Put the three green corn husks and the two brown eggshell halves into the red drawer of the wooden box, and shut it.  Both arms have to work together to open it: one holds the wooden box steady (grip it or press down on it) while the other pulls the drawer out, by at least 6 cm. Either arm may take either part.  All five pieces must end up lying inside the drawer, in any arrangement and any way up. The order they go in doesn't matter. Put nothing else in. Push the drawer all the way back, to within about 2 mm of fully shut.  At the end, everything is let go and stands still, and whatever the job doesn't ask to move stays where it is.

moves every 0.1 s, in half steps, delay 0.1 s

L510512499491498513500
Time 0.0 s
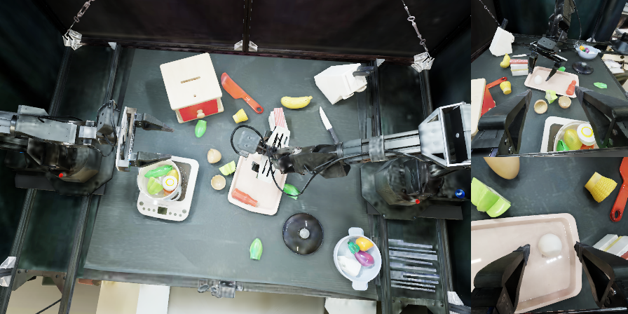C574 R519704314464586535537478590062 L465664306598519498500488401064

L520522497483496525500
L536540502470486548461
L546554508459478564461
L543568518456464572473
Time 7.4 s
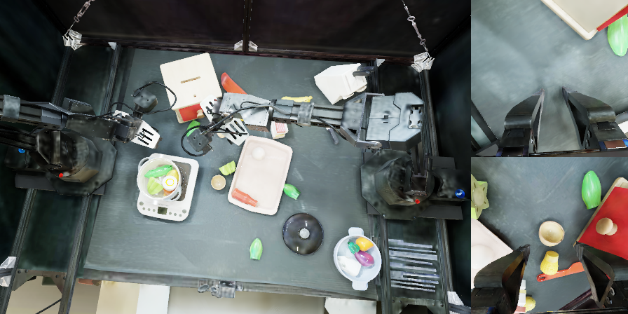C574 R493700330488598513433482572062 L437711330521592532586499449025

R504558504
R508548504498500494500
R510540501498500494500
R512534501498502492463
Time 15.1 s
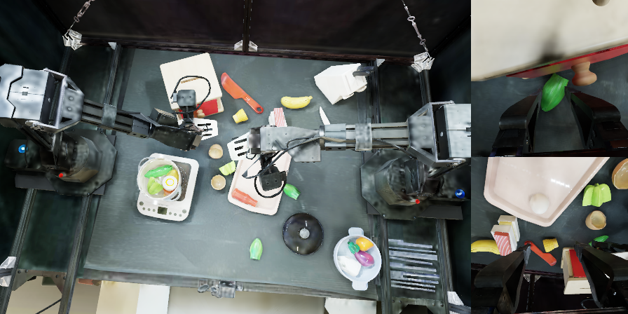C574 R514685314493596527404501472062 L469711335494586551599501510033

L494504502
L496504500
L496504500
L496504502
L496504502
L496504500
L496504502
L496504500
L496504500
L496504500
L492504498500498502495
L488504497500496502495
L482504495498494504495
L478504491496492504505
L467504484496490502500
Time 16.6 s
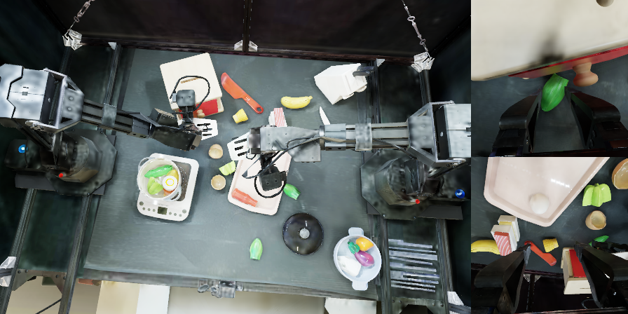C574 R514685314493596527404501472062 L469711335494586551599500511033

L457504480494488502500
L453506476494490502500
L451506475494492504500
L451506475494498504500
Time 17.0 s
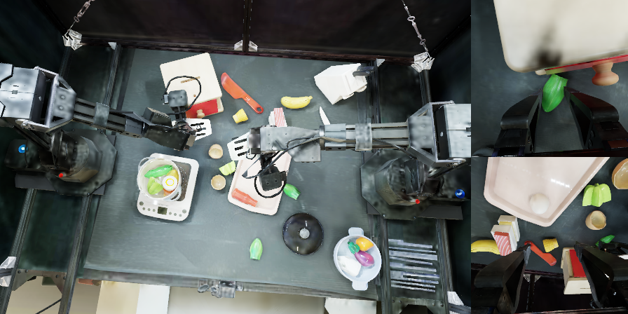C574 R514685314493596527404501472062 L463711333491587549598500518030

L449508477494502504500
L453506478494504502500
L455506480494504502500
L467506484496504504500
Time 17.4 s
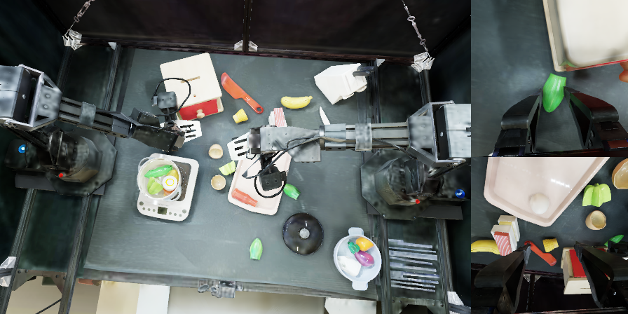C574 R514685314493596527404501472062 L456711331492588547598500518030

L481506487
L489506489
L491506488
L491506488
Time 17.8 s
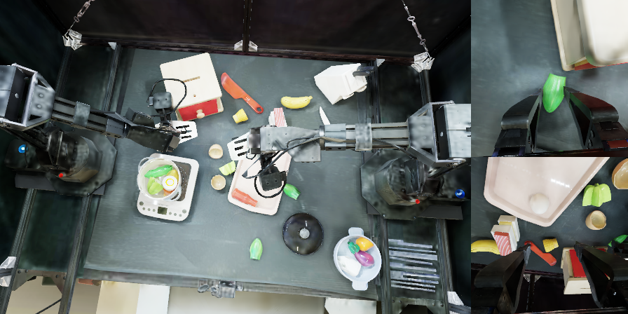C574 R514685314493596527404501472062 L454711331492588546599500517030

L491506490
L491506490
L491506490
L491506490
L491506488
L491506488
L491506490
L491506490
L491506490
L491506488
L477506489496510504500
L463504490494518502500
L449506491492526504500
L445506491492532504500
L446506497492534504500
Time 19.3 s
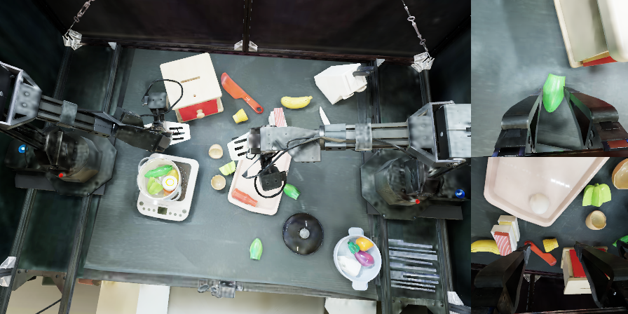C574 R514685314493596527404501472062 L449711330497590544600500506030

L446506501494534504500
L446506503494534504500
L450504503494534504500
L456504504496530504500
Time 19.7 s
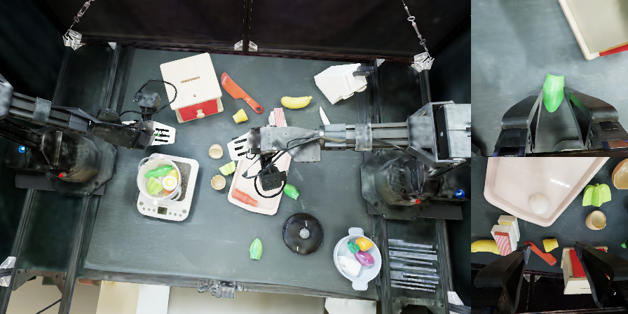C574 R514685314493596527404501472062 L441711330507591540598501482030

L462506504496526504500
L476504501498516504500
L486504499498508504500
L492504498500504504514
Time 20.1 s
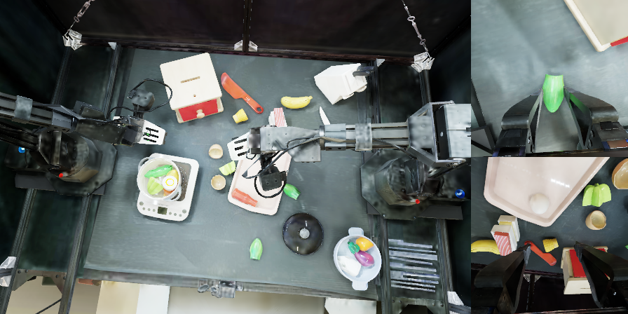C574 R514685314493596527404501472062 L437711331510592539596501472030

L494504498500502502513
L496502498500502502508
hold
hold
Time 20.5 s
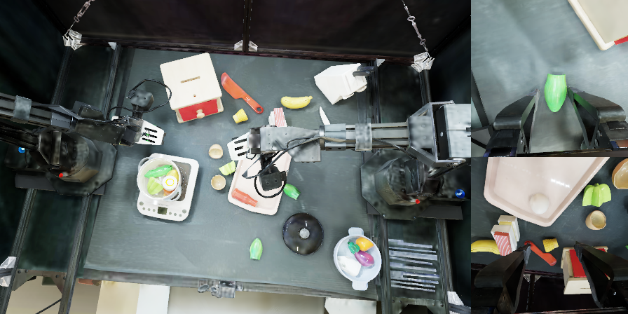C574 R514685314493596527404501472062 L436711331510592539596502472040

hold
L500476496500502502522
L498450494500502502522
L510412501496514504514
L524386509490526509500
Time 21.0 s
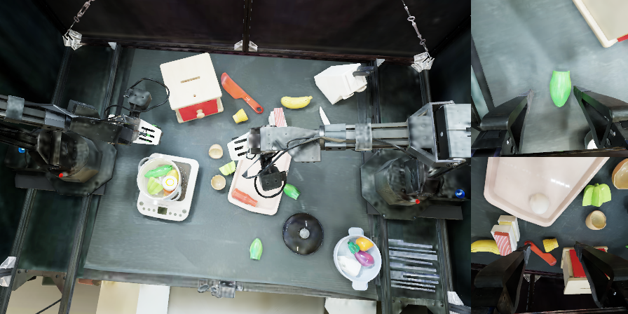C574 R514685314493596527404501472062 L434707330507592538595505469060

R469502518506500500500 L546372530483542513500
R438506533510500503500 L561370549479552517500
R401512555522500505500 L582384570475562517500
R380516570530502508500 L594400581473568515500
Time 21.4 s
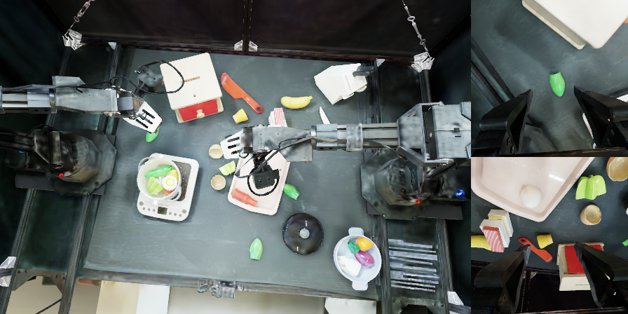C574 R507685317492595531404501471062 L440688336505596527579513440061

R372516577533502510500 L603424593471568512500
R374514577532502508500 L609436600472566507500
R397512563522502507500 L609452600476556503500
R419508554512502503500 L609460600482548501500
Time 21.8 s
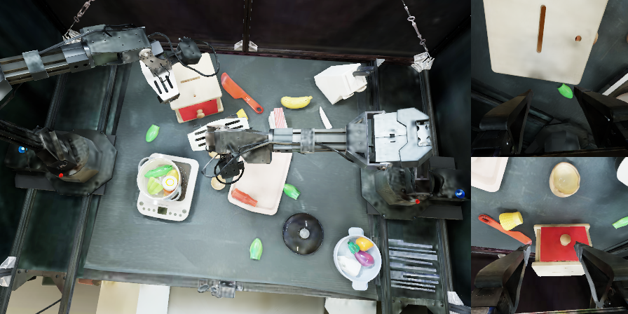C574 R486687328487587547404502471062 L456678351500600507543507410061

R456502536506502502500 L591470583490528497500
R481500523 L572474568498510494500
R495496514 L544474542502500494500
R497498510 L525474523504500492500
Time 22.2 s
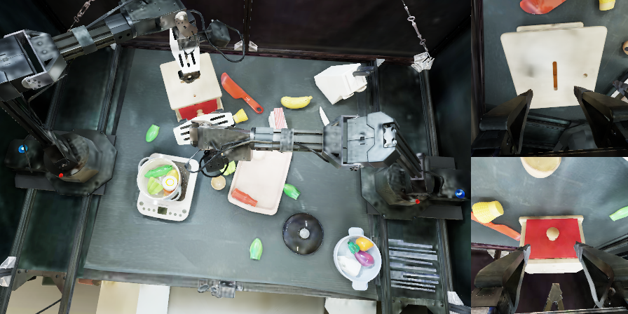C574 R478688333487585551404502472062 L469676363497600499527500404061

R499498510 L515474511506500492500
R499498510 L511474509506498492500
R499498510 L511474509506498492500
R498500508 L511474509506498492500
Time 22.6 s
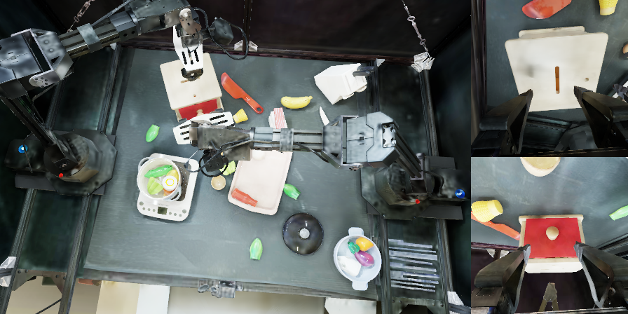C574 R478688333487585551404502472062 L470676364498600499527500404061

R500500504 L506478508504498494500
L504482506
L502486502
L500490500
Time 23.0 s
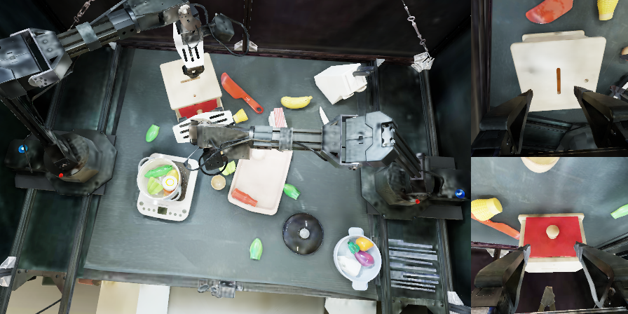C574 R478688334487585551404502472062 L471674365500600501527501404061

L500494500
hold
hold
hold
R495520512500500502490 L500522500
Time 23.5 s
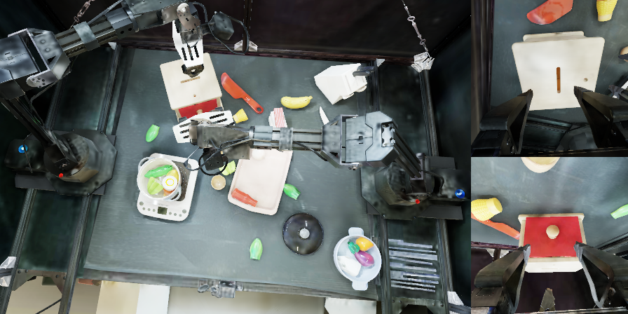C574 R478688334487585551404502472062 L471673365501600501528501404061

R489544525500502500490 L498544498
R488558535500504500494 L496556496
R488562537 L494558494498498502500
R487540527 L492556492
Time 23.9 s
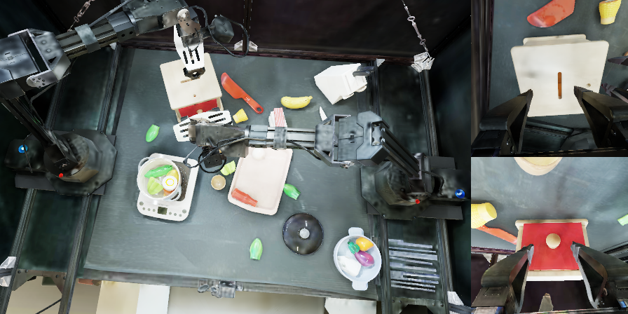C574 R477696338488585551404503472052 L472677366503600502528501404061

R491524519 L492556492
R494510506500502502486 L492554492496498506500
R494502502500502502486 L492554492496498506500
R496500502500502502463 L492542492496500506500
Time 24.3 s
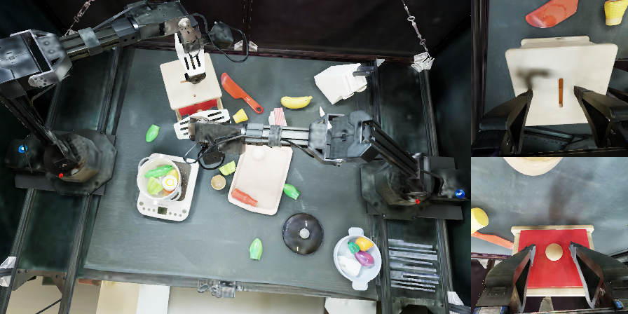C574 R476700341488585551404503473043 L472683365503600502529501404061

R498496500500502502470 L492532492
R498498498500502502482 L490530493496500506500
R498496500500502502488 L489530491496500506500
R498498500498502502488 L489532491496502506500
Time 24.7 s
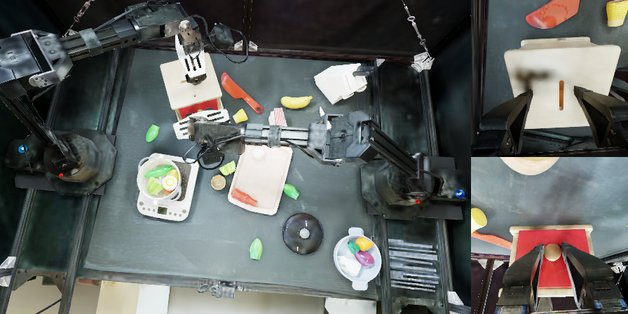C574 R475700341488585551404503473022 L472684366504600503530502405061

R498498498498502502488 L491530490496502506500
R505500482 L491530490496502508500
R512498463 L492530492496502508500
R521498435 L489530491494502508500
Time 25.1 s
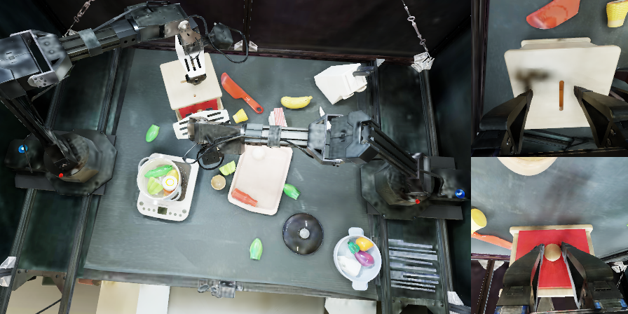C574 R476700340487585552404502474022 L472684366504600503530502405061

R527496410 L491528490494502506500
R529496402 L492528492496502506500
R529496404 L492528492496502506500
R522498425 L492528492496500506500
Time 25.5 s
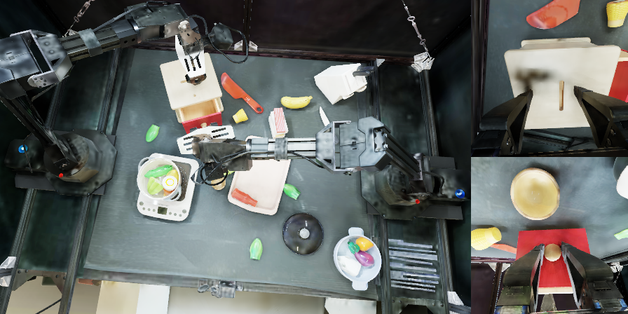C574 R479700328488585552403501475022 L472684366504600503530502405061

R517498443 L491528490494502506500
R510496465 L492528492494502508500
R507496478 L491528490494502508500
R505496484500496498529 L490528493496500508500
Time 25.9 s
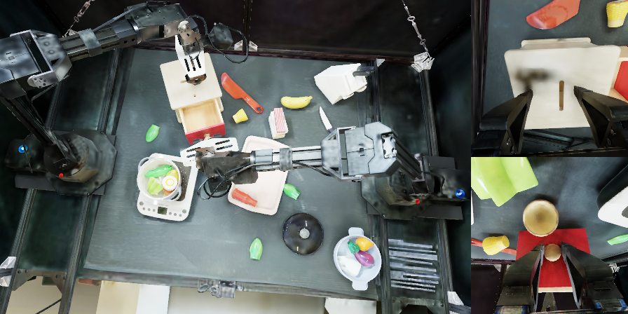C574 R481700321488585552403501475022 L472684366504600503530502405061

R503496484500496500528 L490528493496500508500
R503496484500496500521 L490528493494502508500
R503494486 L490528493494502508500
R502494494 L490528493494502506500
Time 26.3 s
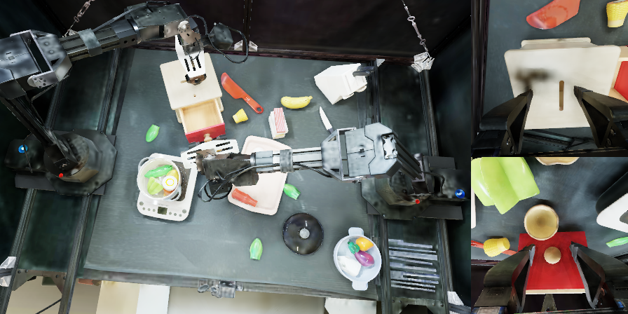C574 R482701320488585552403502475049 L472684366504600503530502405061

R500492496 L491528490494502506500
L491528490494502508500
R503476488500498500513 L492498492496502508500
R507454474500500500513 L490470493496502508500
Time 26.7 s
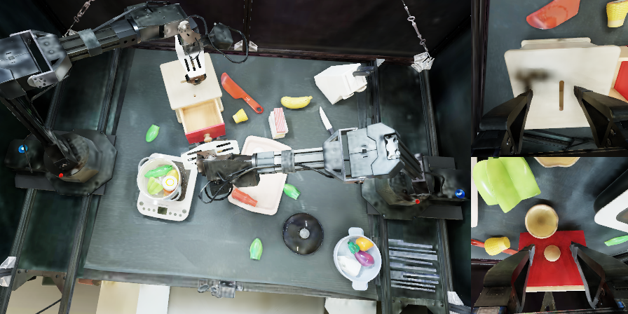C574 R482700319487585551403501474052 L472684366504600503530502405061

R546444454496492494491 L458458464496502506500
R579440440491484490485 L431452438
R607444432485476487490 L403470413
R619454434481470483500 L391494402
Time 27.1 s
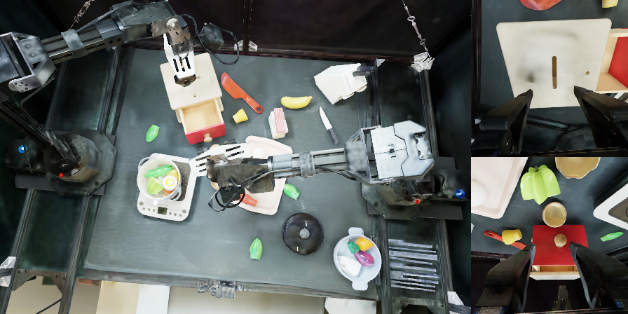C574 R491690311487587548405504468047 L463678359501600501530501405061

R627466433479466481500 L391528400494526498500
R629474433477464481500 L393550402488550497500
R630488429475462481500 L409582409483572491500
R633498431475460481500 L423604416481582487500
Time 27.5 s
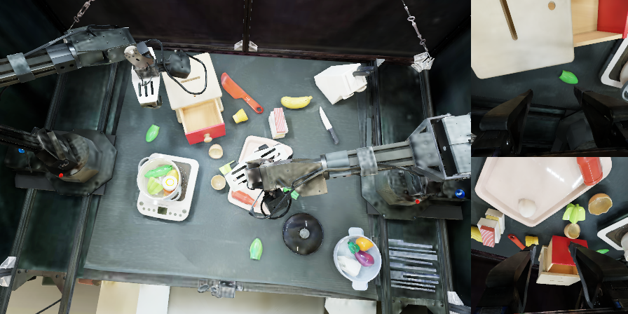C574 R513681300487593534415507448046 L445682343504600498510497401061

R633518433475462483500 L449612437483570489500
R631536431477462485500 L468608454485556491500
R611574442479468487500 L482584469490534495500
R594606453483472489500 L489562481494518498500
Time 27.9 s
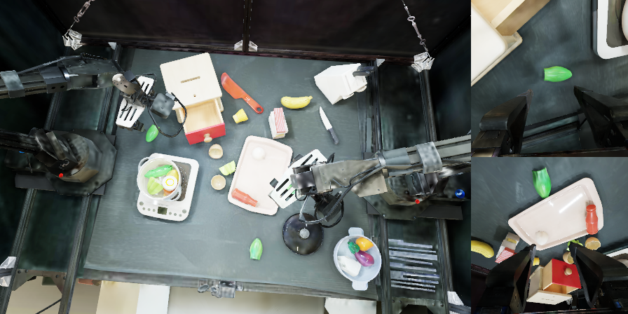C574 R535682288487598517430503429046 L437698333508599488467492406061

R557614475487482491500 L491538486494508502500
R529606486494490492500 L491522490496504504500
R512580497498496492500 L491516490496502504500
R508564502499500490500 L491514490496502504500
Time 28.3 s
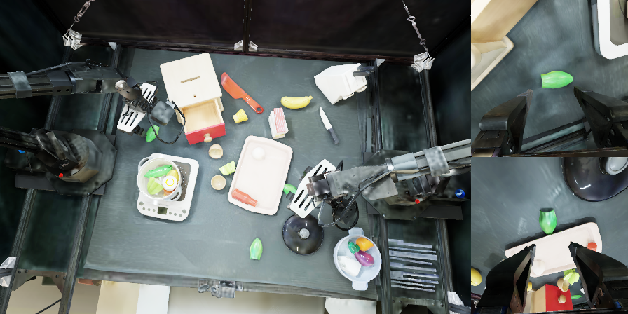C574 R543696284486599509438499421046 L437703332510599487463492408061

R508542504500500492500 L491512490496502504500
R508532504502502492500 L491512490496502504500
R508524504502502492500 L494508492
R508524504501502490500 L496506496
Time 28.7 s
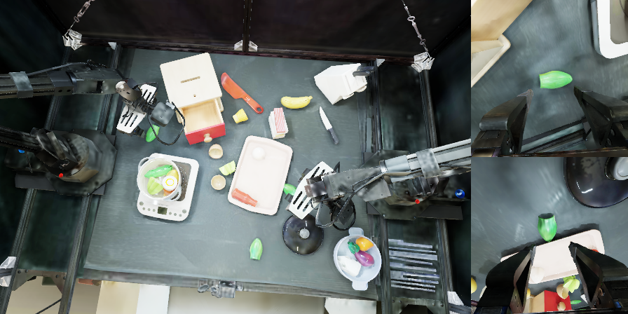C574 R543700283486599509439498421046 L437704332508599486463490408061

R508524504499502490500 L498504498
R508522504500502492500
R506514504
R504510502
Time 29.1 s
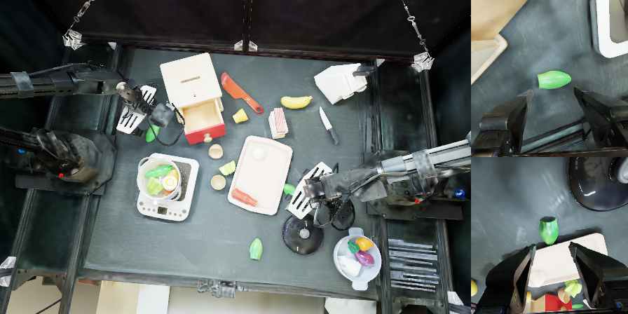C574 R544702284489599509439500421046 L436704331508599486462490408061

R504508502
R502504502
hold
hold
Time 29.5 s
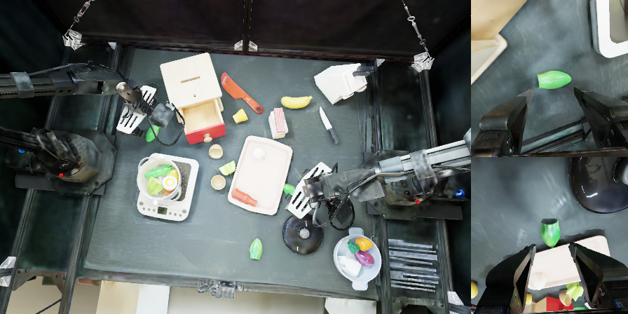C574 R545703284490599509438501421046 L436704331508599486462490408061

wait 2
R496508500504488504500 L502514494500502500500
R494516500510476507500 L503530488500506500500
R492524502513470509500 L505532488
R492528500513468509500 L502526492
R494530500508478508500 L500516494
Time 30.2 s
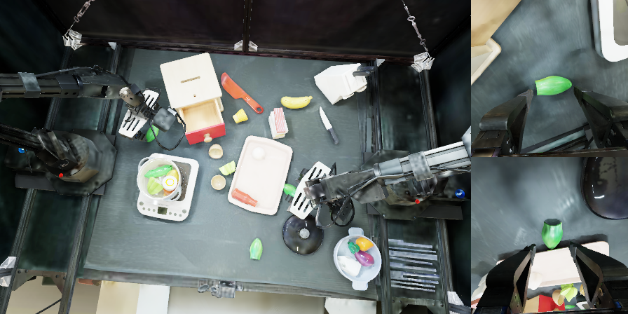C574 R544706285485598512448503415046 L437709330507599486460490409061

R494528500506486506500 L498510494
R496524498502492502500 L495508490502500500500
R498520496 L495506488506500498500
R500514496 L497510490518500493500
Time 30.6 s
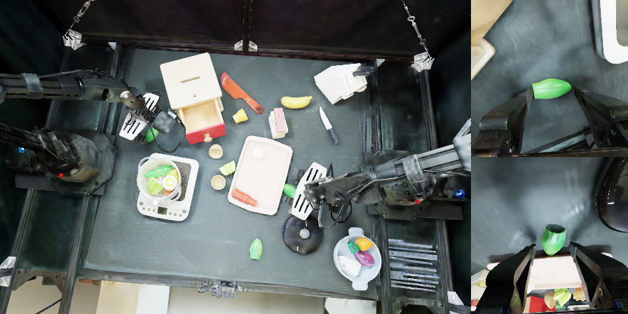C574 R543711285481597514455504411046 L436711329508599486460490409061

R500508498 L498514492525498489500
R502508500502500500481 L498510494518500493488
R504508500502500500481 L498506496508502498488
R506506500502500498489 L498506498502500500491
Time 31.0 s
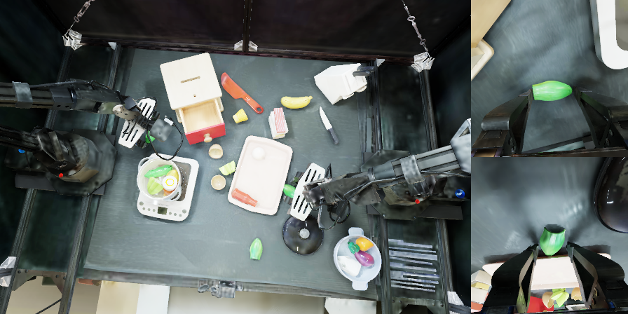C574 R542711285479597514456503410036 L436712328513599497460502408057

R506506500500500498494 L498506500502500500493
R506506500500500498494 L498506500500498500493
R506506500500500498494 L500506500500498500493
R506506500500500498504 L498506498500500500487
R506506500 L498506500
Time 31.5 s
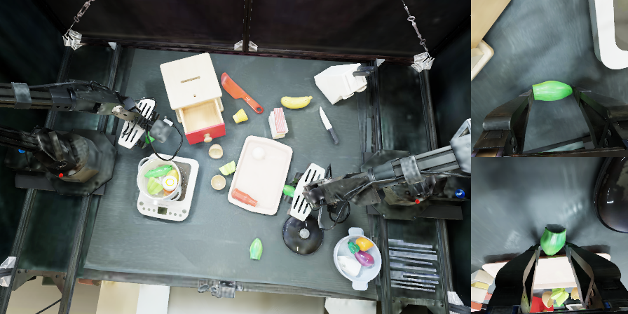C574 R542711285479597514456503410033 L436712328513599497460503408056

R506506500 L498506500
R506506502 L498506500
R506506502 L500506500
R506504500 L498488500
R506506500 L494472502
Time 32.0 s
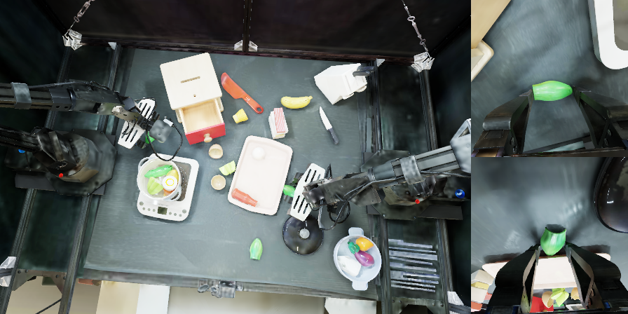C574 R542711285479597514456503410033 L436711328513599497459503409056

R506506500 L494432504502510502490
R506506500 L500400508506522502490
R506506500 L527370517508540504490
R506504500 L549358519510554503490
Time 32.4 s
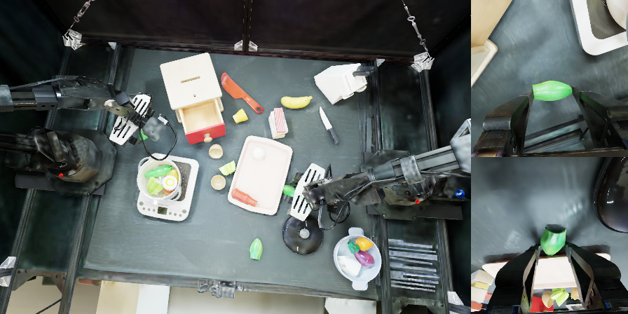C574 R542711285479597514456503410033 L435700328511599496451502413056

R506506502 L585368524510566505490
R506506500 L610384526510570505490
R504504500 L634420527508570506490
R506506500 L648446528506568506490
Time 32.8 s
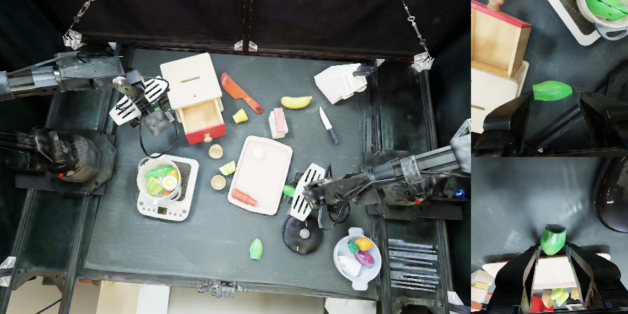C574 R542711285479597514456503410033 L449680331505600499421503439056

R506506500 L645486524506554504490
R504504500 L639512523504542504490
R506506502 L599528515504524500490
R506506500 L563532511502510498490
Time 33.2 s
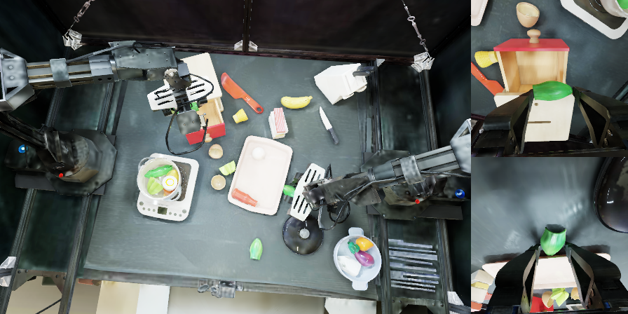C574 R542711285479597514456503410033 L471680335500600500405499468056

R506506500 L532514508
R506506502 L520498505
R506506500 L512488503
R504504500 L512486503502500494490
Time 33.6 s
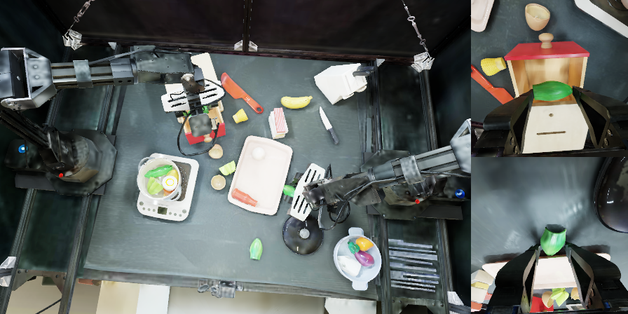C574 R542711285479597514456503410033 L476685336499600500404499470056

R506504500 L510488503
R506506500 L506490502
R506506502 L502492500
R504504500 L500494500
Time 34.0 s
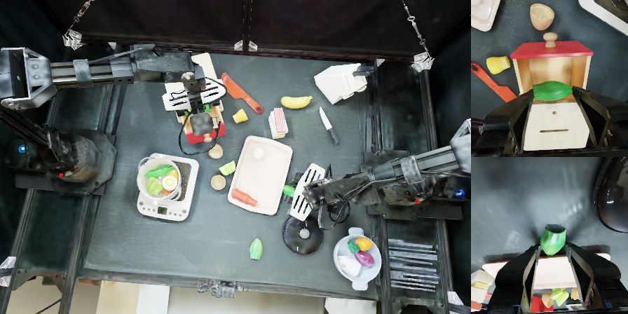C574 R542711285479597514456503410033 L477684336501600500404501470056

R506506500 L500496500
R506506500
R506506500
R506506500
R506504500
R506506500
R506506500
R510506507500516498500 L500524498
R517506513500532498500 L500546496
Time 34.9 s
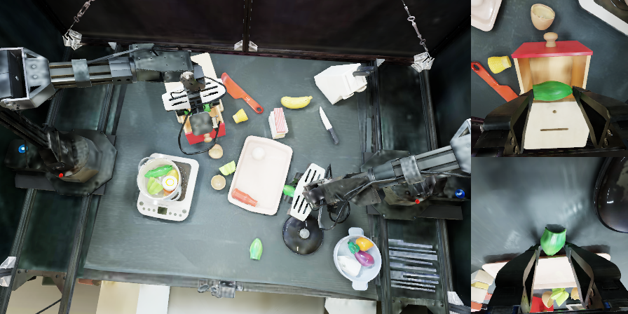C574 R542711285479597514455503411033 L478683336502600501404502470056

R525504519502546498500 L496566494
R531506520502548496500 L494580492500502506490
R535506518502550496500 L492568492
R537504518500550496500 L490552493
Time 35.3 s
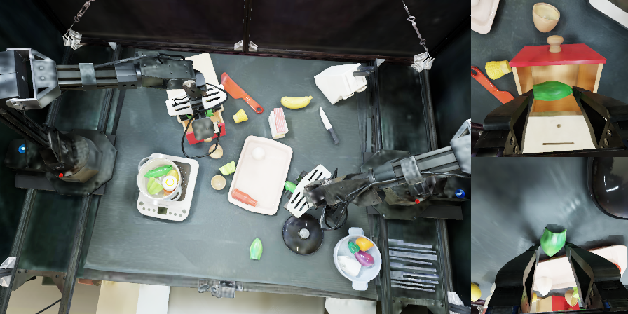C574 R544711288483597519433502426033 L479691336504600501404504472056

R539506514500550496500 L490536495
R543506512500552494500 L490526497
R542506508500550494500 L488522497498498506514
R540506504500548494500 L490520497498498504505
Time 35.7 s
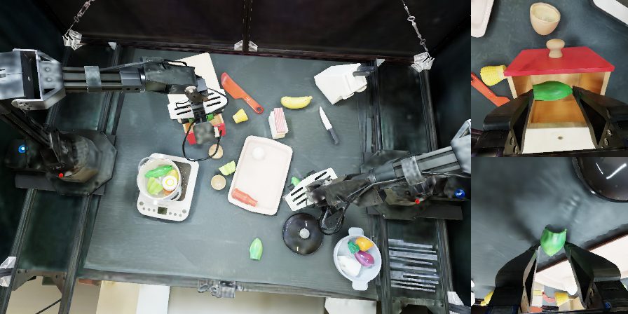C574 R549711290489597523413502451033 L479694336503600502404504472056

R532506502502530496500 L488520497498498506500
R522506501502514496500 L490516497
R514504499500504496514 L492468498498498504494
R514506499500502496509 L494420498498500502494
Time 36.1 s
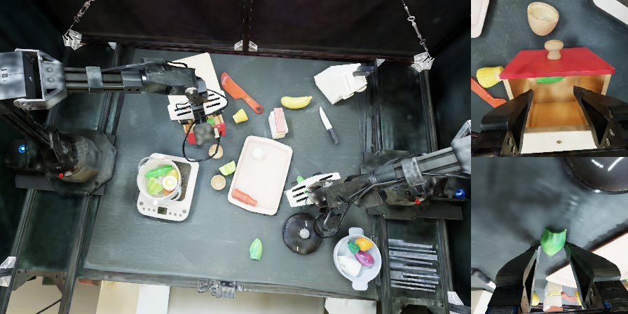C574 R552711291494597525406503466036 L477696335501600501404501472058

R512480499500502496526 L520402459500488498504
R506456496498500498520 L542410420504476492507
R502434492490514501513 L558446377503464490506
R491418486480528507500 L565472358505458490500
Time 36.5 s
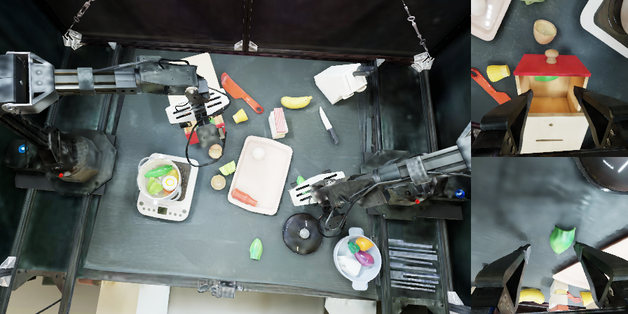C574 R555708291499597525406507467061 L480684327500600501408501461060

R485420487478532509500 L569492356503450488500
R485428487478530507500 L569504356503446488500
R485452491486518507500 L571510358503442486500
R486470493492508506500 L571514356503442486500
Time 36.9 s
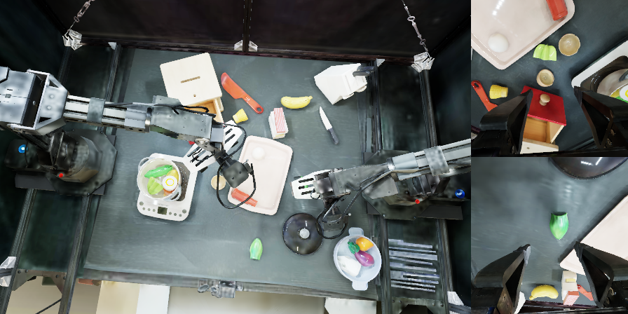C574 R556698289501599515401504484062 L491684301505600504427506432061

R486482495496502506500 L571514356501442486500
R484484497498500506500 L571514358501442484500
R484484497498500506500 L571516358501446484500
R484484497498500506500 L571516358501450484500
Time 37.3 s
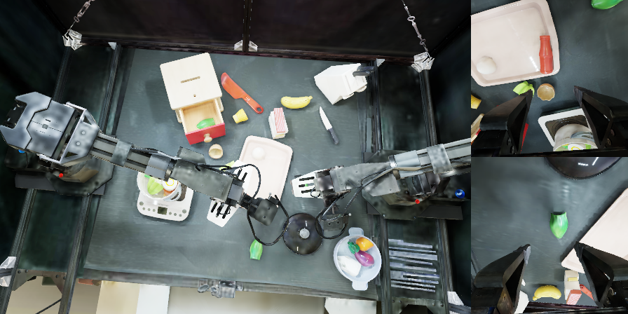C574 R555697289501599513401503486062 L501688275509599507459510410061

R488488497 L569518358499458486500
R494492500 L569516358499464486500
R496496500 L560512381499480490500
L551504399500492492500
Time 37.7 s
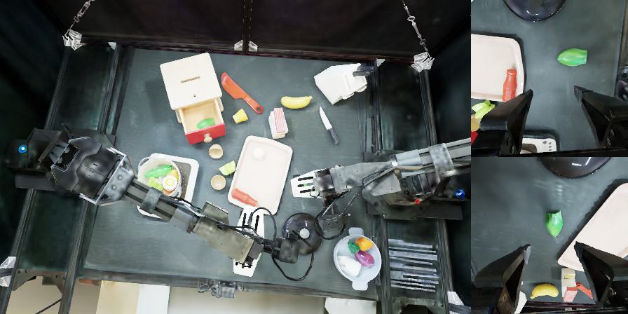C574 R554695288499599513401501486062 L512695250512599510484512402061

L533494444500498494500
L519484479500498494500
L514478499498496494500
L512476503498498492500
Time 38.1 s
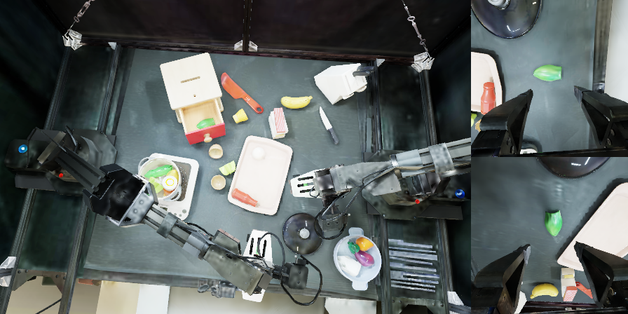C574 R554695288499599513401501486062 L516697240512599511485512402061

L512476503498498494500
L510476503498498494500
L508478506
L508482506
